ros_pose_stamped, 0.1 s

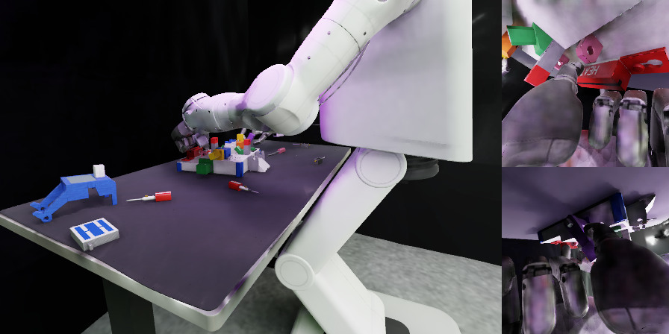R 486 -153 70, 16 62 -77, -92 -19 -35, 35, tips -41 -72 200, -37 -115 199, -18 -75 99, 1 -78 90, 19 -87 80. L 590 59 56, 12 -48 -87, 97 23 1, 44, tips -48 70 199, -46 123 200, -17 75 101, 3 76 93, 21 82 84. Camera -30 775 243, 47 -85 -26, -88 -48 0
right_pose: {position: {x: 0.4860, y: -0.1530, z: 0.0697}, orientation: {x: -0.760, y: 0.552, z: 0.123, w: 0.319}}
right_gripper: {position: 0.0354}
right_thumb: {thumb_x: -0.0406, thumb_y: -0.0724, thumb_z: 0.2002}
right_index: {index_x: -0.0374, index_y: -0.1152, index_z: 0.1988}
right_middle: {middle_x: -0.0175, middle_y: -0.0746, middle_z: 0.0989}
right_ring: {ring_x: 0.0011, ring_y: -0.0783, ring_z: 0.0905}
right_little: {little_x: 0.0194, little_y: -0.0866, little_z: 0.0800}
left_pose: {position: {x: 0.5905, y: 0.0588, z: 0.0560}, orientation: {x: 0.601, y: 0.757, z: -0.156, w: 0.204}}
left_gripper: {position: 0.0436}
left_thumb: {thumb_x: -0.0476, thumb_y: 0.0701, thumb_z: 0.1989}
left_index: {index_x: -0.0456, index_y: 0.1230, index_z: 0.1996}
left_middle: {middle_x: -0.0166, middle_y: 0.0748, middle_z: 0.1008}
left_ring: {ring_x: 0.0027, ring_y: 0.0758, ring_z: 0.0927}
left_little: {little_x: 0.0206, little_y: 0.0825, little_z: 0.0842}

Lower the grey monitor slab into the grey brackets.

right_pose: {position: {x: 0.4860, y: -0.1531, z: 0.0697}, orientation: {x: -0.760, y: 0.552, z: 0.123, w: 0.319}}
right_gripper: {position: 0.0381}
right_thumb: {thumb_x: -0.0403, thumb_y: -0.0730, thumb_z: 0.2000}
left_pose: {position: {x: 0.5886, y: 0.0626, z: 0.0681}, orientation: {x: 0.600, y: 0.757, z: -0.157, w: 0.204}}
left_gripper: {position: 0.0461}
left_thumb: {thumb_x: -0.0473, thumb_y: 0.0709, thumb_z: 0.1987}
left_index: {index_x: -0.0453, index_y: 0.1222, index_z: 0.1995}
left_ring: {ring_x: 0.0028, ring_y: 0.0757, ring_z: 0.0928}
